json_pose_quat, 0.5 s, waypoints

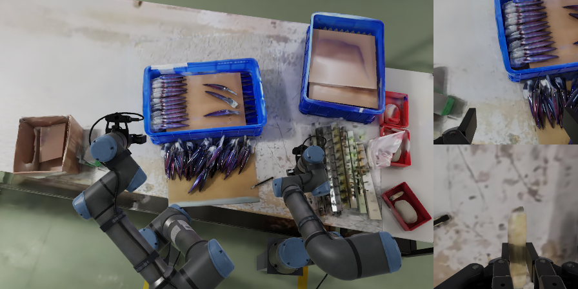R 363 -358 81, 0 1 -100, 11 -99 -1, 19. L 375 366 450, 52 3 -86, 2 -100 -2, 88. Camera -122 2 1629, 38 2 -93, 6 -100 0
{"right": {"position": [0.363, -0.358, 0.081], "rotation": [0.003, -0.999, -0.054, 0.000], "gripper": 0.019}, "left": {"position": [0.375, 0.366, 0.450], "rotation": [0.013, -0.963, -0.005, -0.269], "gripper": 0.088}}

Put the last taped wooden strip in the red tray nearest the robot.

{"right": {"position": [0.422, -0.584, 0.106], "rotation": [0.002, -0.971, 0.240, -0.001], "gripper": 0.000}}
